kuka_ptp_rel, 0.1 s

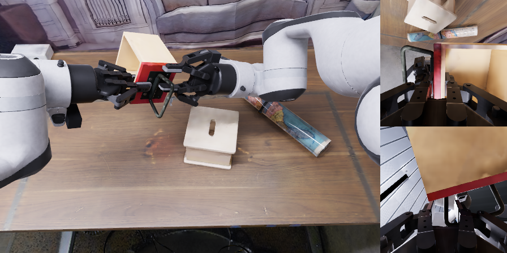R joints -12 32 17 -110 86 69 -75, 511 37 362, -30 88 37, -39 24 -89, 33. L joints 1 -12 1 -142 -83 123 -102, 518 103 341, 39 -82 -42, 90 43 1, 15. Camera 88 8 792, 57 -2 -82, -3 -100 0

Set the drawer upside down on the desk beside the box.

R: PTP_REL {A1 0.06, A2 -0.04, A3 0.02, A4 0.06, A5 -0.05, A6 0.08, A7 0.11}
R: GRIP(33.3)
L: GRIP(0.0)
